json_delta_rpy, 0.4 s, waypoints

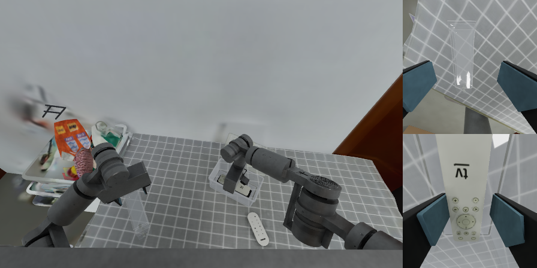R 458 -138 35, -1 1 -100, -88 48 1, 50. L 363 245 133, 6 4 -100, 47 -88 -1, 82. Base. Camera 73 -2 789, 66 0 -75, 1 -100 0

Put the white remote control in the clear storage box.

{"right": {"position": {"x": -1.0, "y": -0.1, "z": 13.3}, "rotation": {"roll": -0.5, "pitch": -0.5, "yaw": -0.3}}, "left": {"position": {"x": 0.1, "y": -0.6, "z": -0.8}, "rotation": {"roll": -0.3, "pitch": -0.3, "yaw": 0.0}, "grip": 0.99}}
